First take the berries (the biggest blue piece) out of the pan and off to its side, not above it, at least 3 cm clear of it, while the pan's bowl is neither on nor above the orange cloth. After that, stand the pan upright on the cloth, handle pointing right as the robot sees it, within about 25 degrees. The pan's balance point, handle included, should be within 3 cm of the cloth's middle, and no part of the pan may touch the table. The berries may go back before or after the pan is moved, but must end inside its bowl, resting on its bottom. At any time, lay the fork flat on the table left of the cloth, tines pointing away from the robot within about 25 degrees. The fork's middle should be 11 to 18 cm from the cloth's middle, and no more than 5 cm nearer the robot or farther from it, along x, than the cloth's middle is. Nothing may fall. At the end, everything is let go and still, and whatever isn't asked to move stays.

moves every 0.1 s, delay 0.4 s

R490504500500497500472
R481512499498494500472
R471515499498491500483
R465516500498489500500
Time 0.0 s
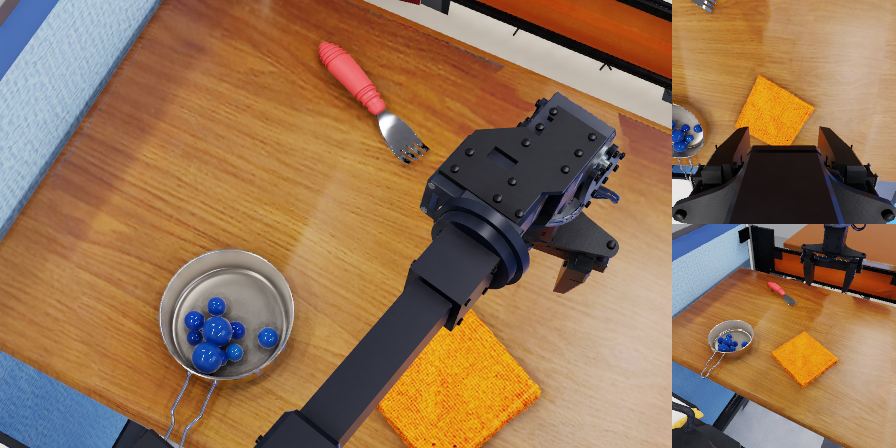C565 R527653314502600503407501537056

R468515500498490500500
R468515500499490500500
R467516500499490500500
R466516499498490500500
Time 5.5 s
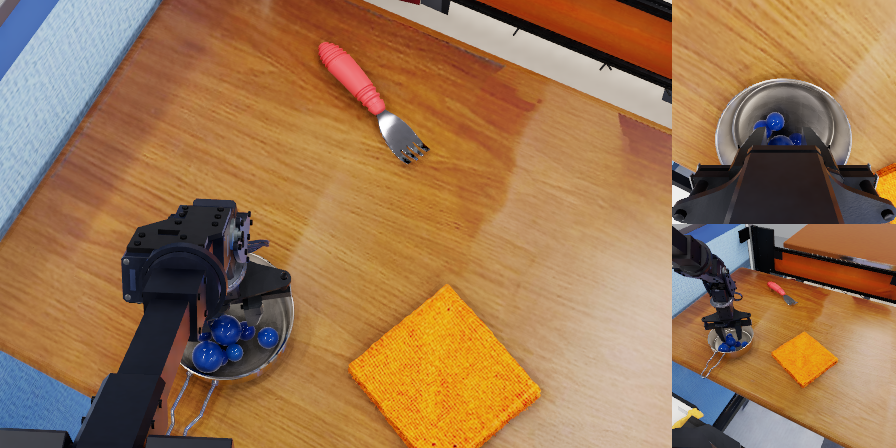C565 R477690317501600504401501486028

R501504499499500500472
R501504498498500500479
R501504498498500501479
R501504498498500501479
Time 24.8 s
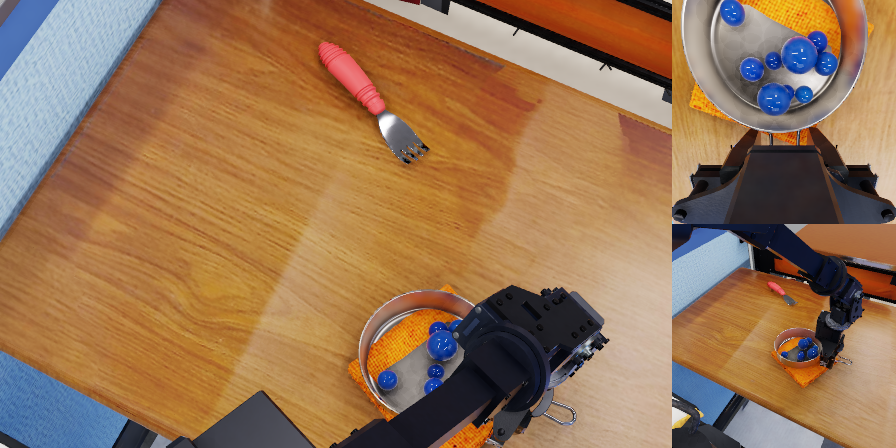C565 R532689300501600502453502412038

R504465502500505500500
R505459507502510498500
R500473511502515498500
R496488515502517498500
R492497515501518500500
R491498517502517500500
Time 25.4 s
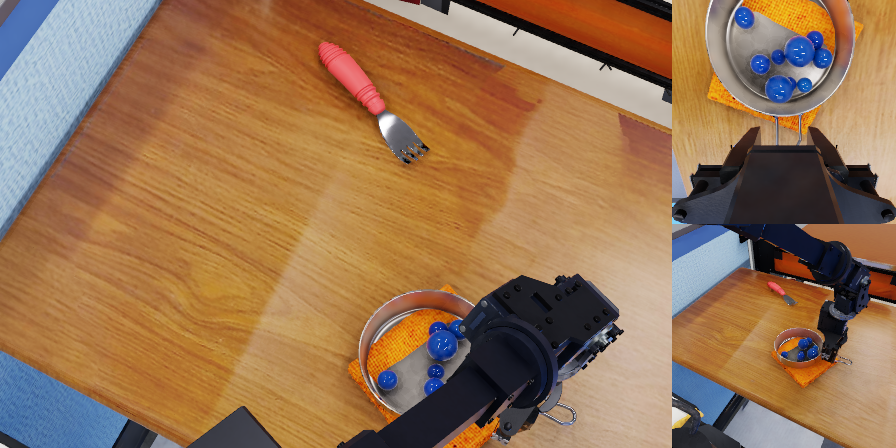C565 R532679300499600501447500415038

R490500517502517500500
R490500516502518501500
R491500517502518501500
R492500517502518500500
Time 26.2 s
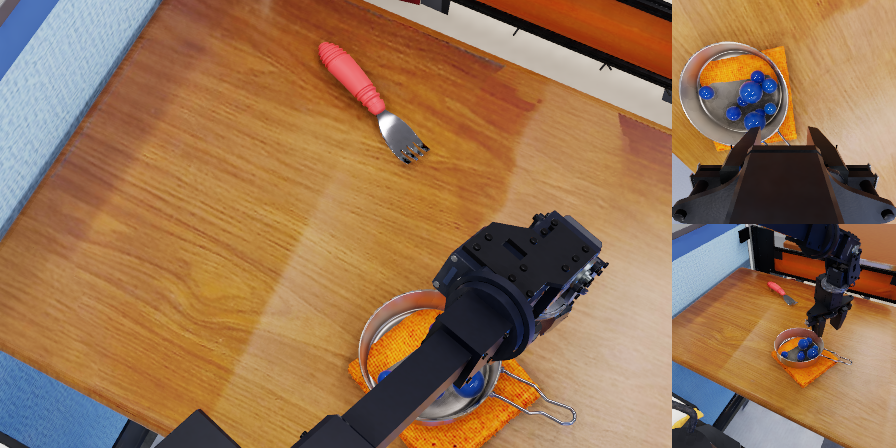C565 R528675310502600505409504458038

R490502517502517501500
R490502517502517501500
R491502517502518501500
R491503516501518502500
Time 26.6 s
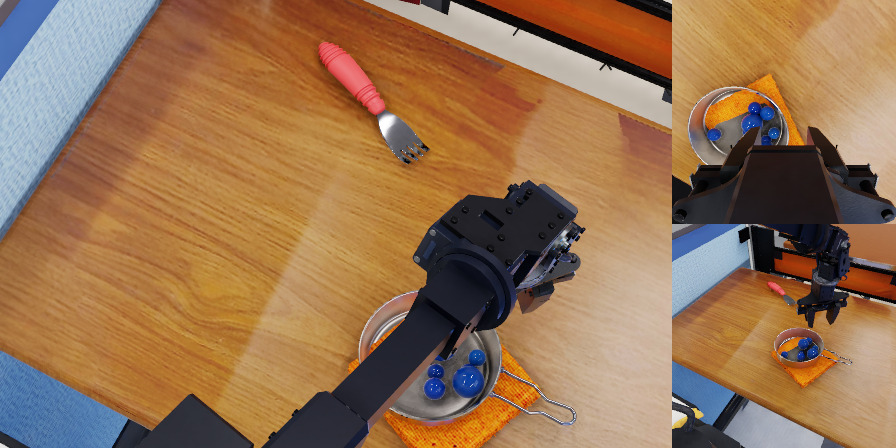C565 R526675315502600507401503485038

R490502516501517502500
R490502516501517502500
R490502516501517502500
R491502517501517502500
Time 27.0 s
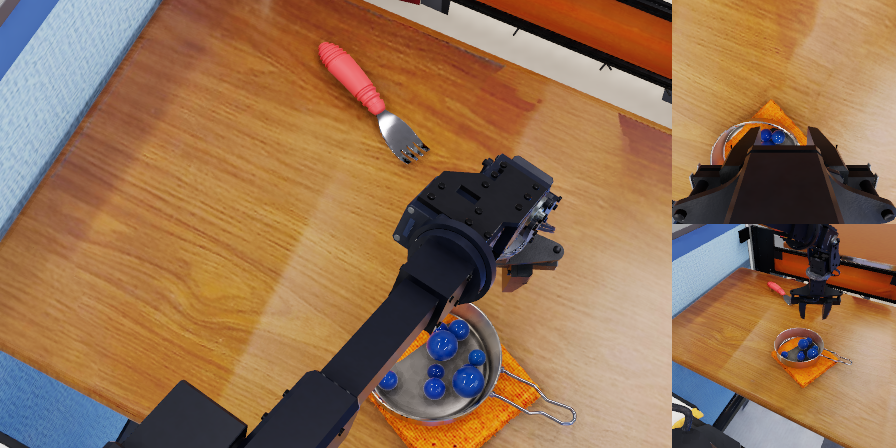C565 R523675321503600509401501514038

R491502516501518501500
R490503516502518502500
R489503516502517502500
R490502516501517502500
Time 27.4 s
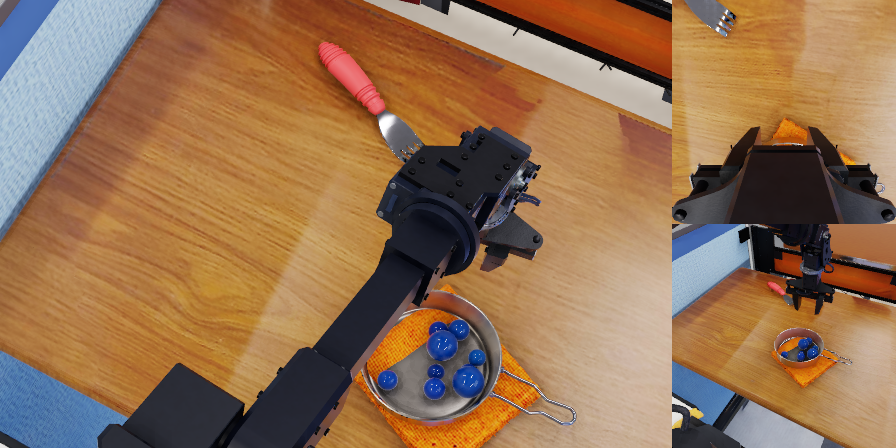C565 R520675327502599511409498541038

R490502516501517502500
R490503516501517502500
R491503515501517502500
R490503515501517502500
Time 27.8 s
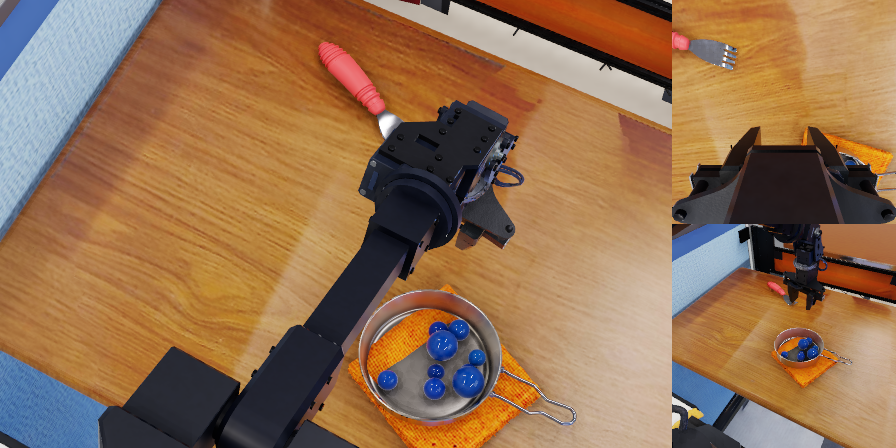C565 R517675333502599514424493565038

R490503515501517503500
R490503515501517503500
R490503515501517503500
R490503515501517503500
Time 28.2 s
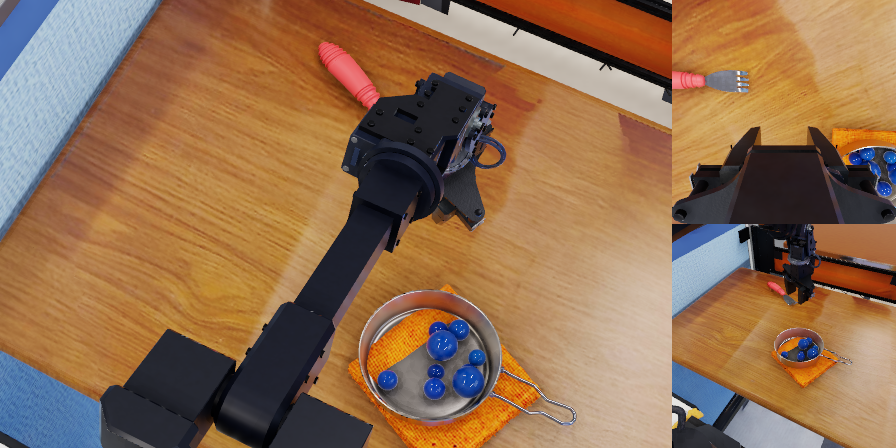C565 R515675339503599516445488583038

R490503515501517503500
R490503514501517503500
R489503514500517503500
R489504514500517503500
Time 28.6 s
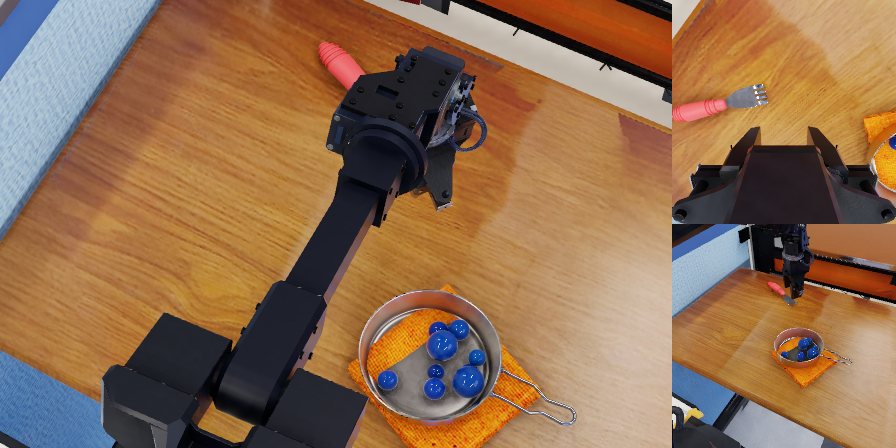C565 R512675345503598519471482594038

R490504515501517503500
R490504514501517503500
R490503514501517503500
R490503514501517503500
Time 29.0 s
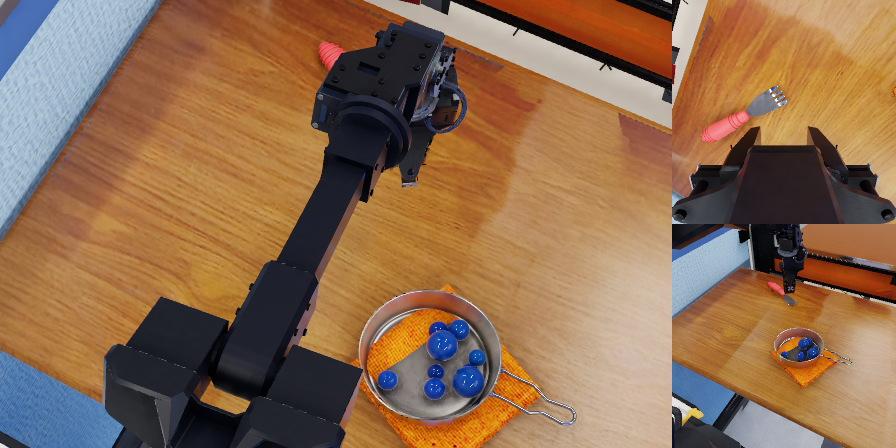C565 R510675351503598521499479598038

R489503514501517504500
R489504514501517504500
R489505514500517504500
R489506515500517504500
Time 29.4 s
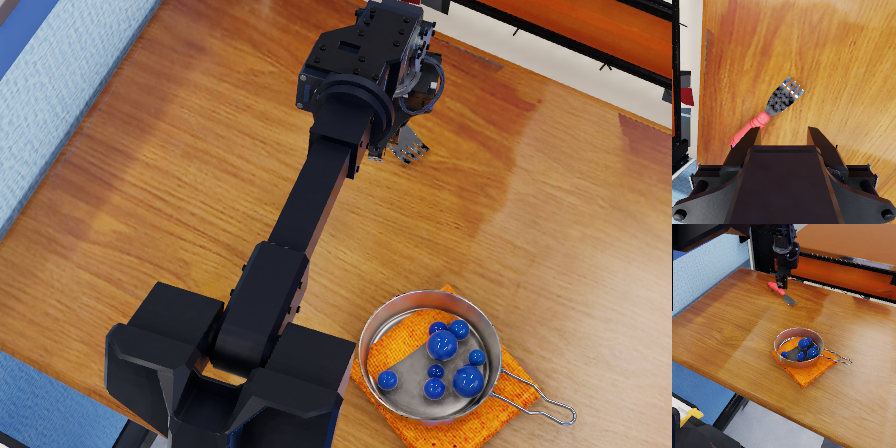C565 R507675356504597524527476593038

R489507515501517504500
R489509515501517504500
R491512515501516504500
R491514514500513503500
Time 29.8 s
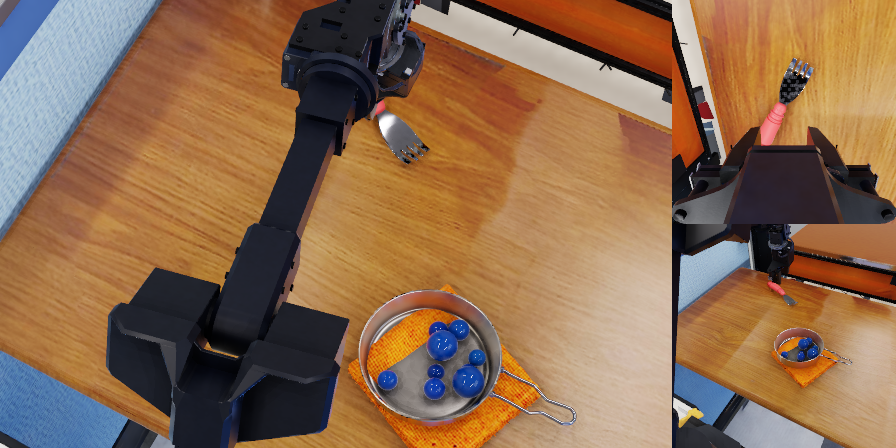C565 R504675362504597525553476582038

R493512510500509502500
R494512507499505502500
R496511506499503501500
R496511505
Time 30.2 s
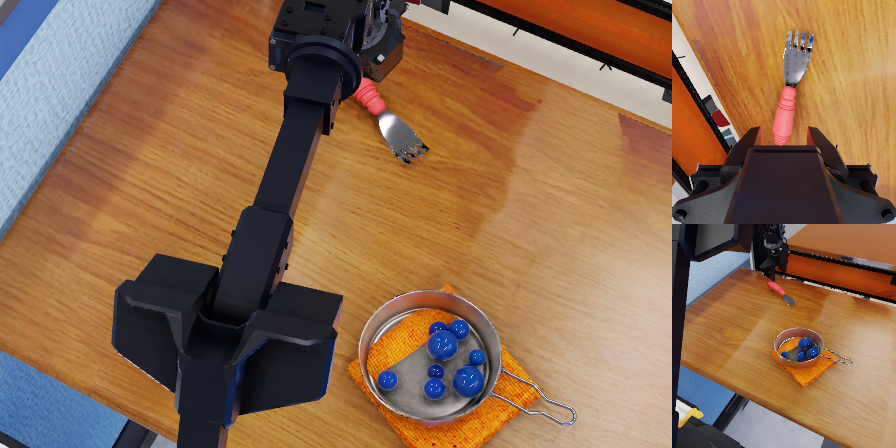C565 R502678368504596528572478565038

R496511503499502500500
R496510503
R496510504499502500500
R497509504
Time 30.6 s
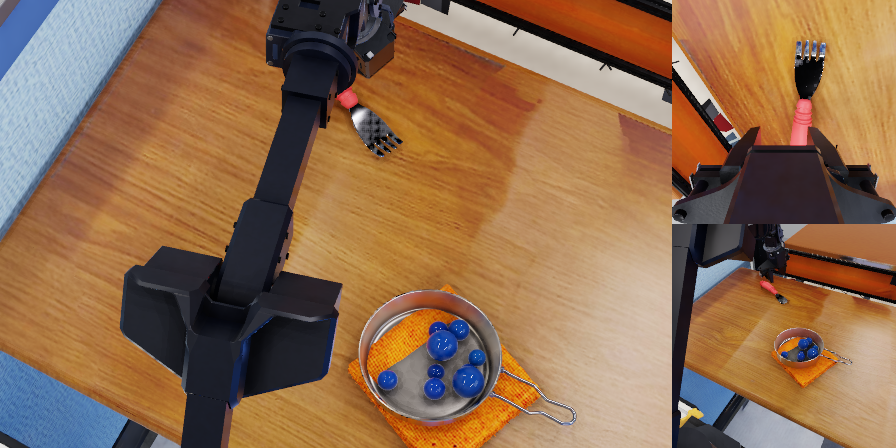C565 R502681371504596528576479561038

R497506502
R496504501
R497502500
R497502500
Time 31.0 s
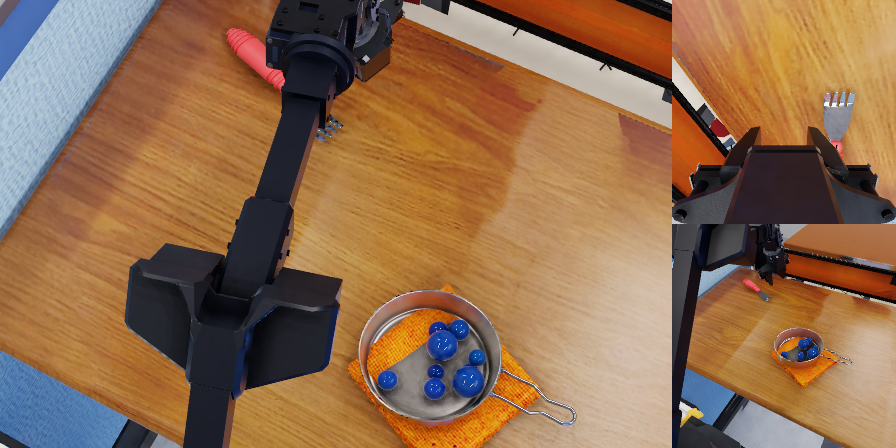C565 R501684372504596527579480559038

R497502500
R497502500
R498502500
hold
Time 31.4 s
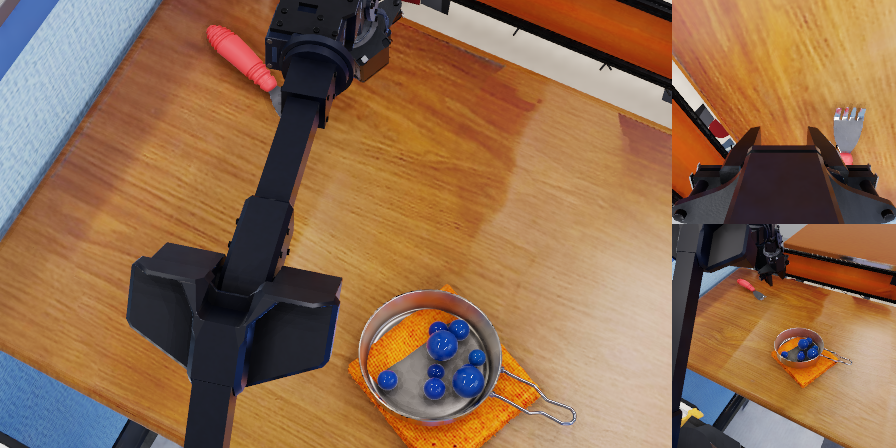C565 R501684372504596527579480559038

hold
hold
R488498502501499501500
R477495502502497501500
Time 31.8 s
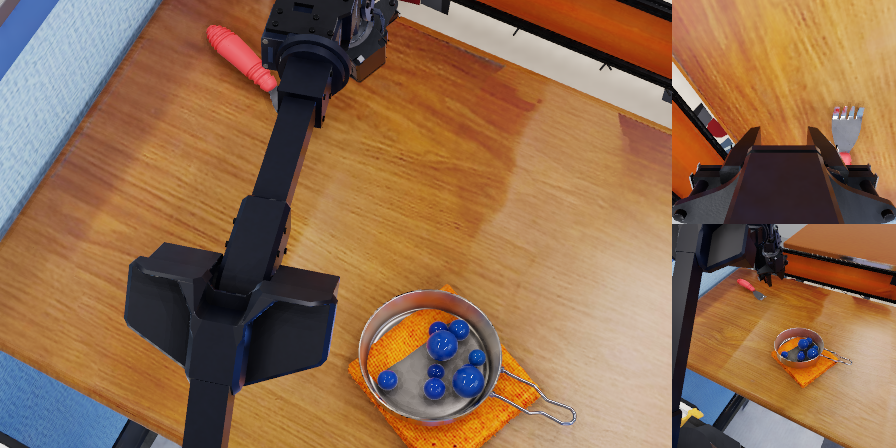C565 R501685372504596527578480559038

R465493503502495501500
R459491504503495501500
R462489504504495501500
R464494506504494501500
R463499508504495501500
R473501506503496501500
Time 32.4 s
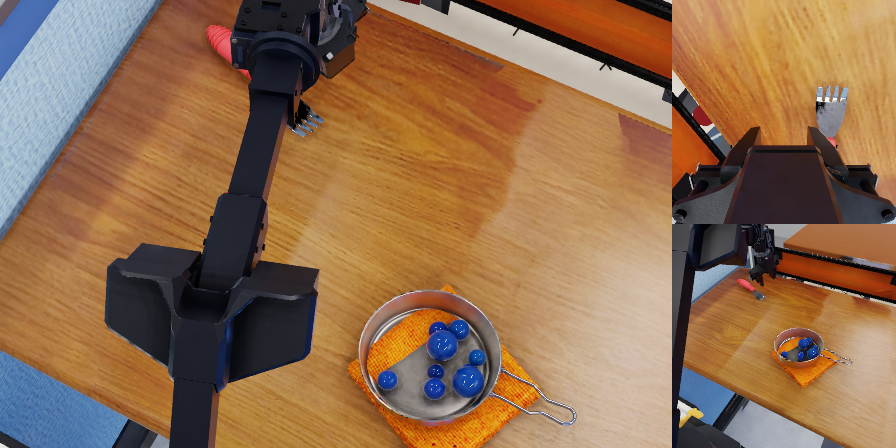C565 R490684374502596529576480561038

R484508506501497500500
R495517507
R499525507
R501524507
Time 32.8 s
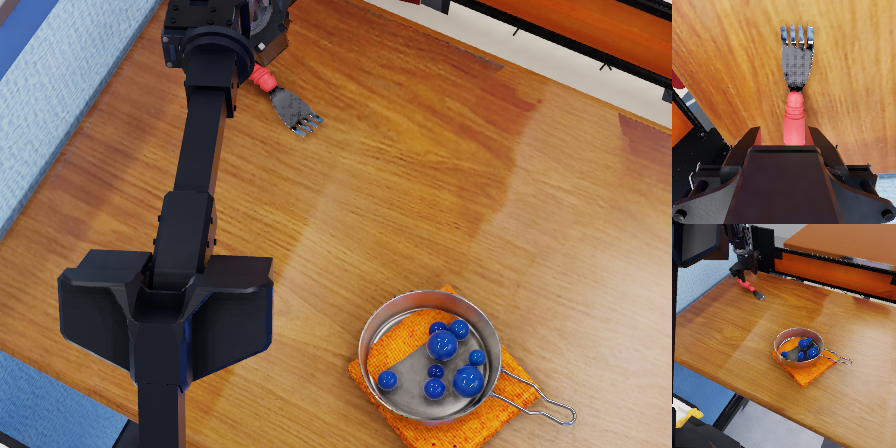C565 R477683376499594533572478565038

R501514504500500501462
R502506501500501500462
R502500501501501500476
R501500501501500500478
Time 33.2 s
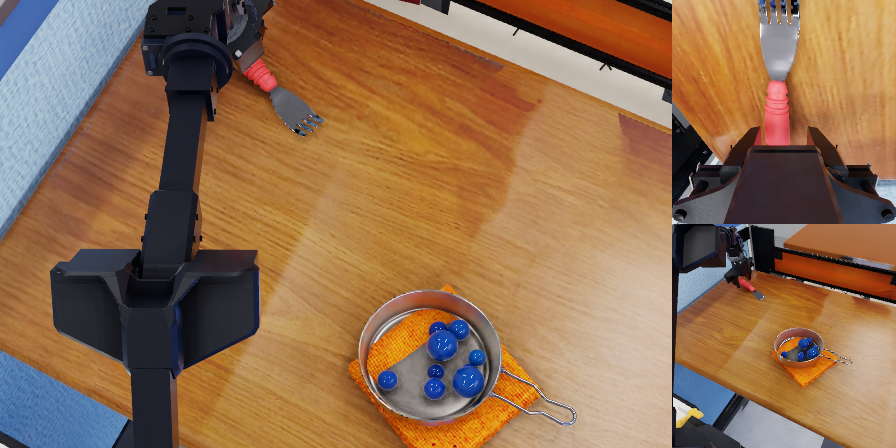C565 R475691378499595532571478567038

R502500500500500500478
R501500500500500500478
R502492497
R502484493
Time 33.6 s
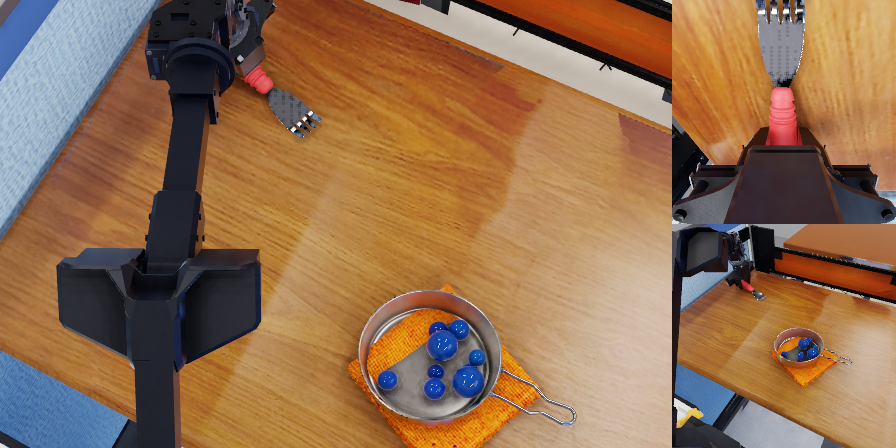C565 R475692379499595532571478566023

R501477491
R501470492
R500479496
R501489498
R500495498
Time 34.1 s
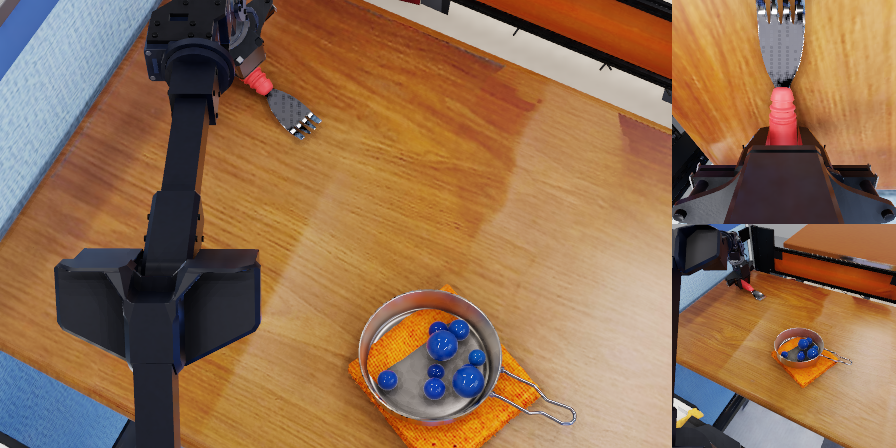C565 R475689377499595532572478566023

R500496499
R500495500
R501495500
R500496500
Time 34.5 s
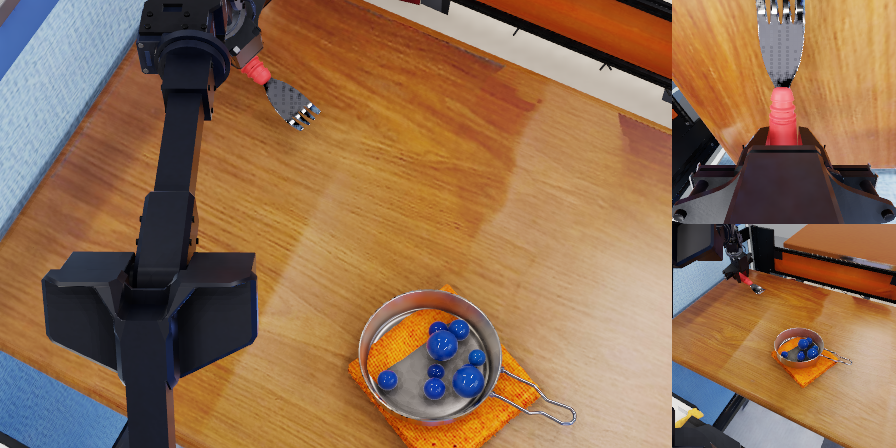C565 R475685376499594533571477566023

R500497500
hold
hold
hold
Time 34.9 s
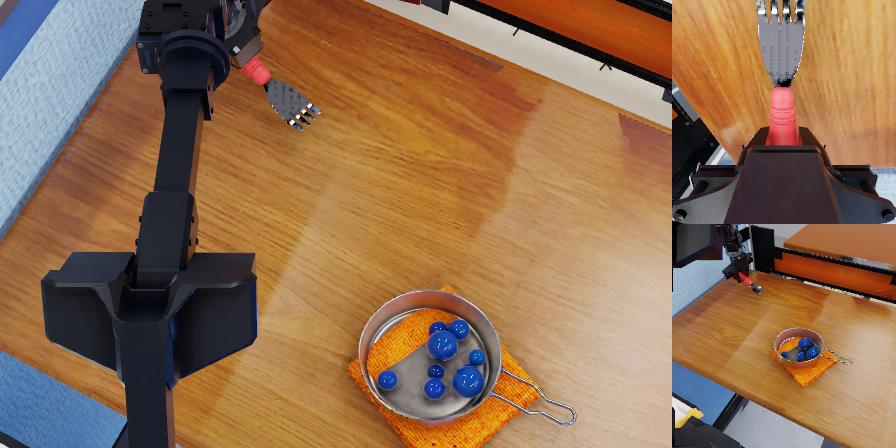C565 R475684376499594534571477566023

hold
R501500496500497500490
R501500493500494500490
R503500488500490500490
R503499485501486501490
R505498482501484501490
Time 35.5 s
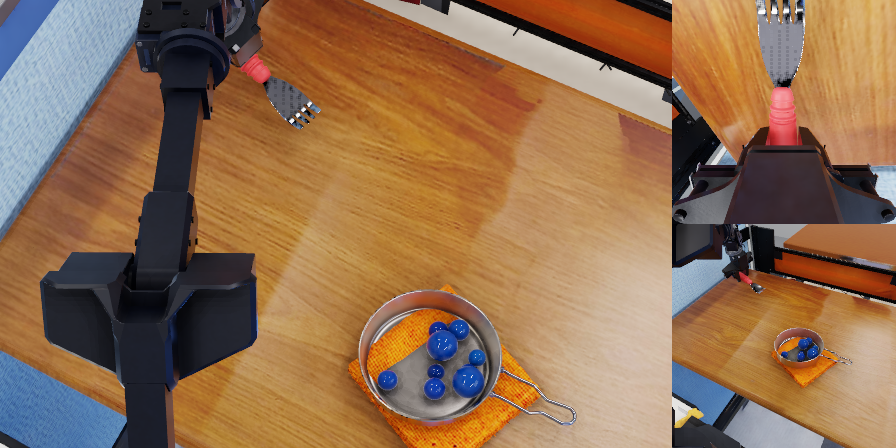C565 R475684375499594533570477568023

R505498480501483501490
R505497479501483500490
R505498479501482500490
R505498479501482501490
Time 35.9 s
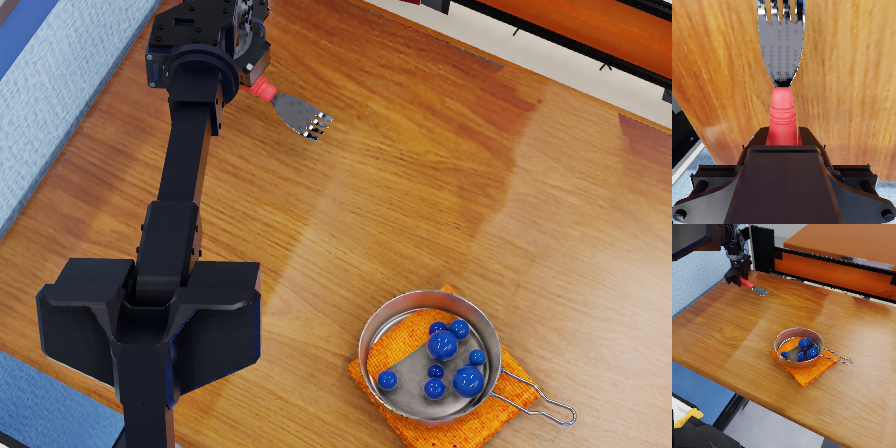C565 R476685369492595531554478581023

R505498479501483501490
R506499479501483500490
R505499479501483500490
R505499479501483500490
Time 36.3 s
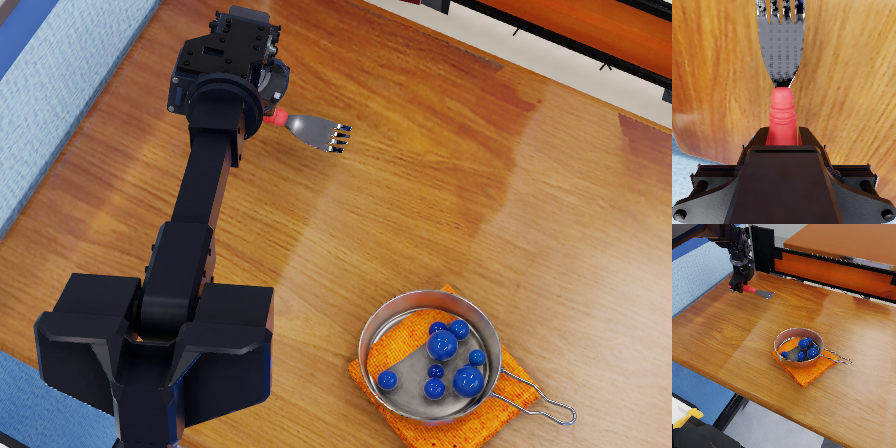C565 R477685360483595527529478593023

R505499479501482501490
R505499479500482501490
R505499478500483500490
R505500478500483500490
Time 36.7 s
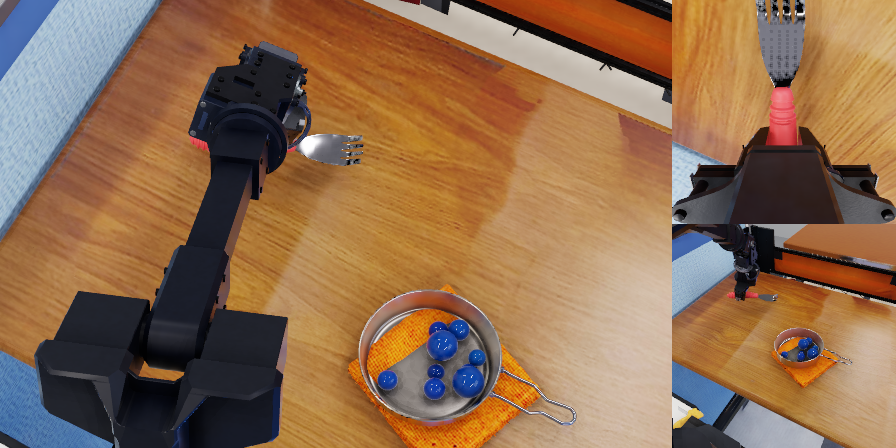C565 R478685351477595523503477597023

R504499477500482501490
R504499478500482501490
R505500478500482500490
R505500478500482500490
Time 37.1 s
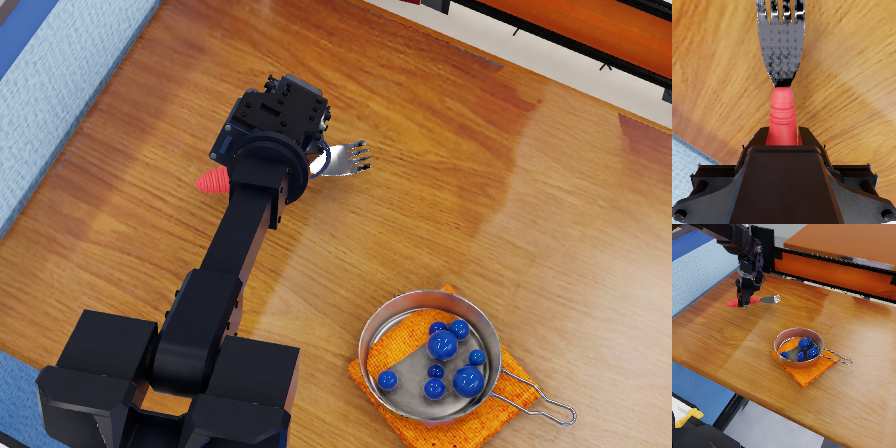C565 R480685343472595517476476594023

R504500477500482500490
R504500478500482500490
R504499477499482500490
R505500477500482500490
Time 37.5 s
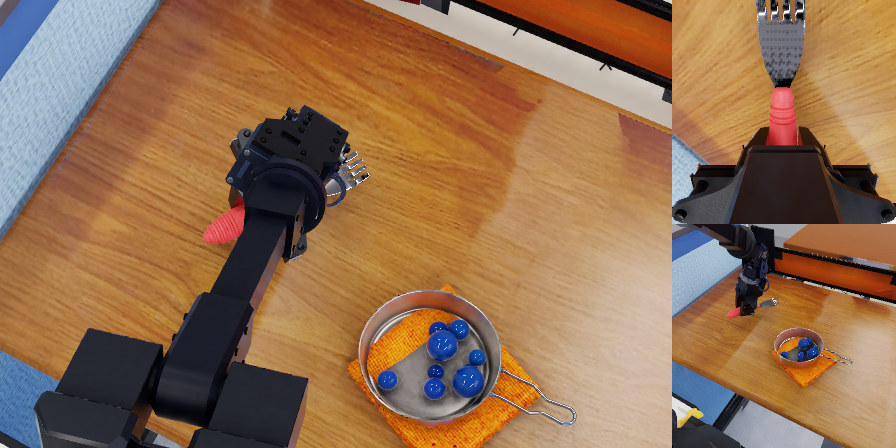C565 R481685334469595508451476584023

R506500477500482500490
R505504478499483500490
R504506481499485500490
R502506486500489500490
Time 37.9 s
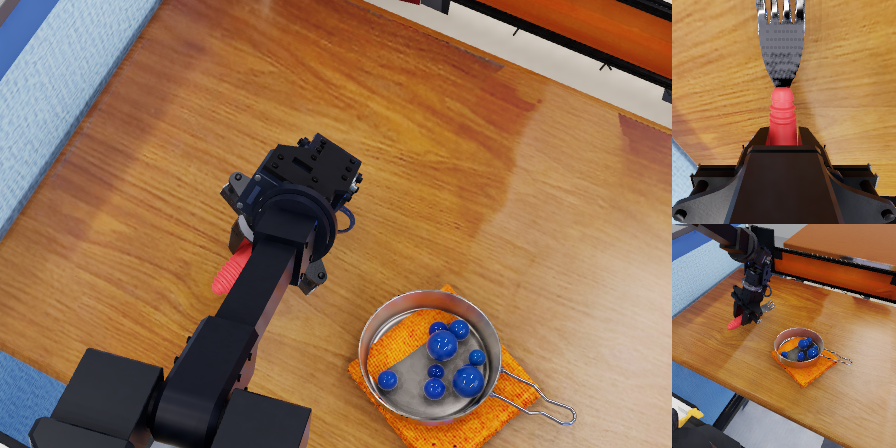C565 R482685325467594500430475567023

R501508492500495500490
R501509497500498499490
R501510499
R501511498
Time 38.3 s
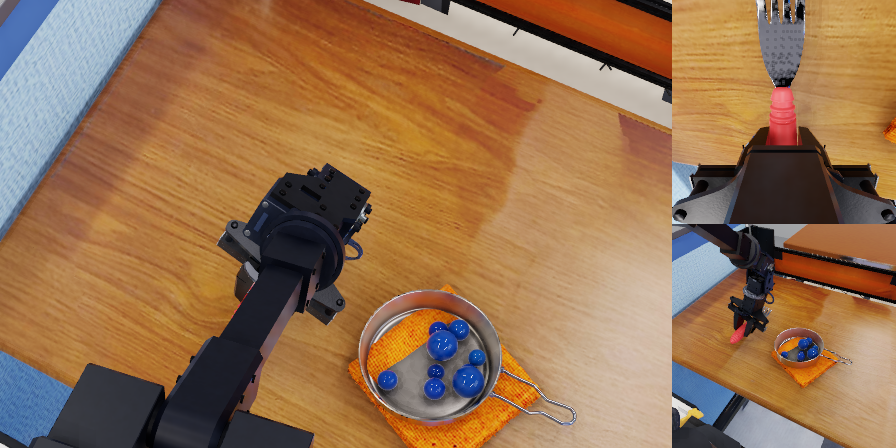C565 R483686317468594493417476551023

R501511498499498500490
R500512498
R500512498
R500508498
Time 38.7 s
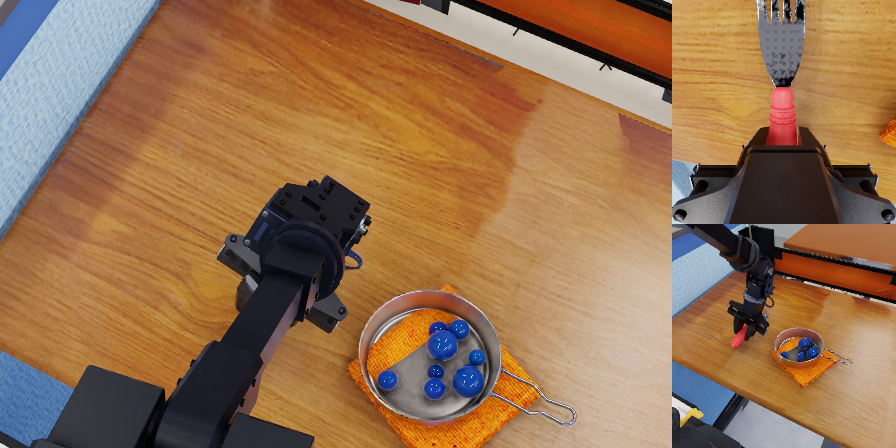C565 R483688317469595493416476549023

R500506498
R500505499
R500505499
R500505498
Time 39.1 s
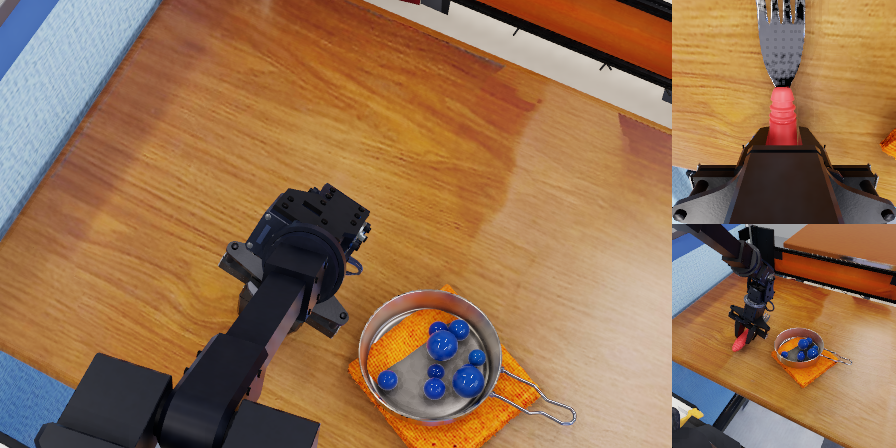C565 R484690317469595492416476548023

R500504499
R500503499
R500502500
hold
hold
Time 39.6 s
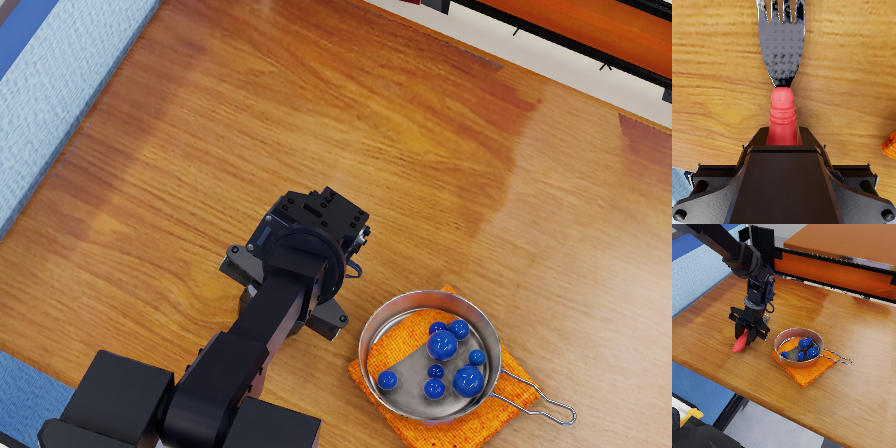C565 R484691316469595492416476548023

hold
R500500500500499500514
R500500500500500500513
R500500500500500500510
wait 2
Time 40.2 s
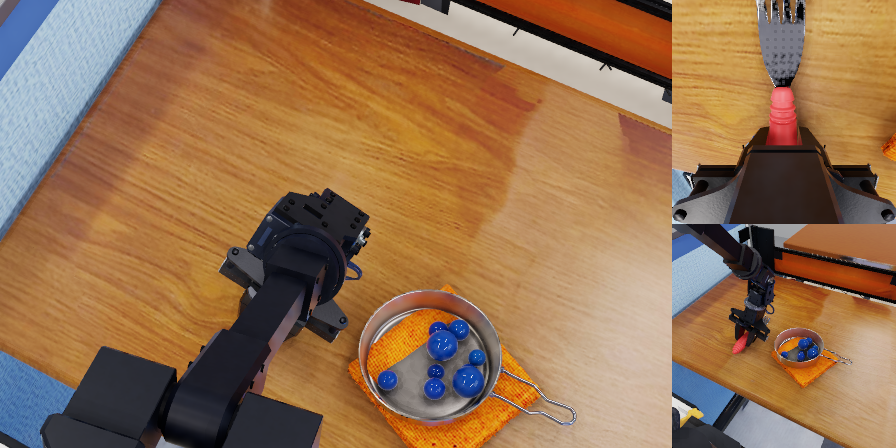C565 R484692316469595491415476548024

hold
R504487502
R508475504
R508459504502500496522
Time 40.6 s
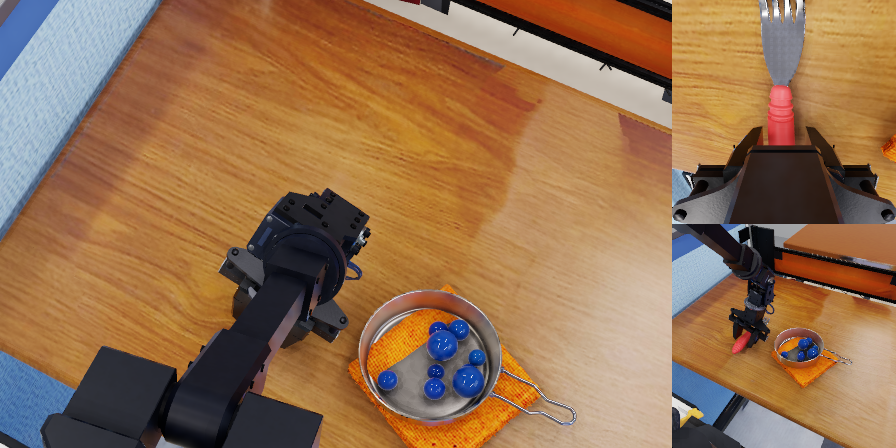C565 R484692316469595491415476548034

R507446506505501490522
R503448505506500489513
R500457504506499491500
R497475503503499495500
R498488502
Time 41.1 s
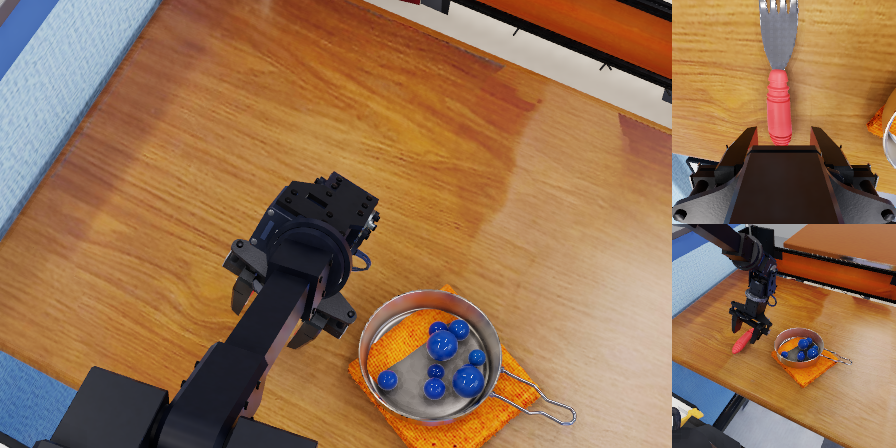C565 R486681315473596489415481549054

R499495501
R499496501
R499496501
R499496500
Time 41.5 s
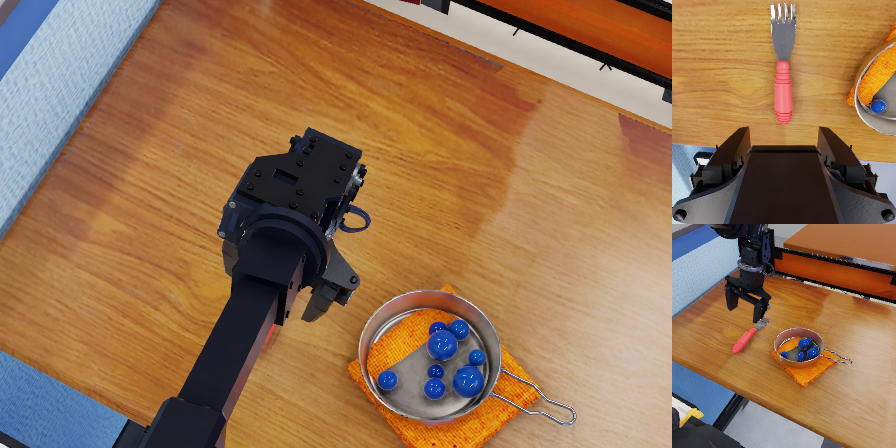C565 R487671316480598493414486548056

R499497501
R500498500
R500499500
hold
hold
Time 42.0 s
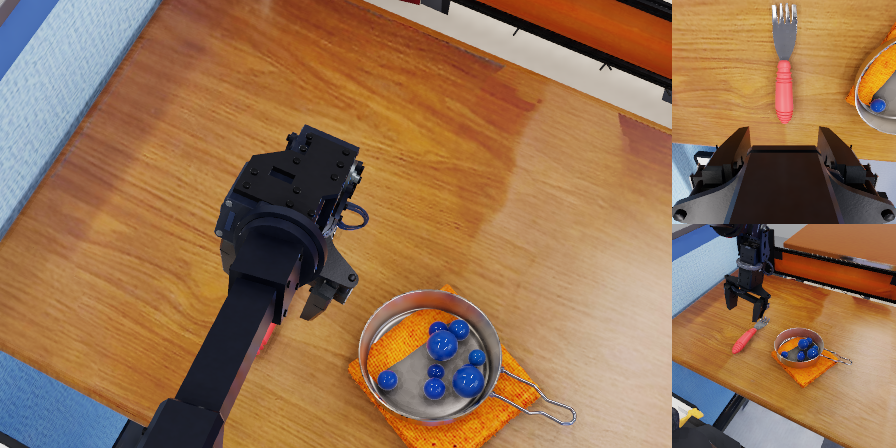C565 R487670316480598493414486548056

hold
hold
hold
hold
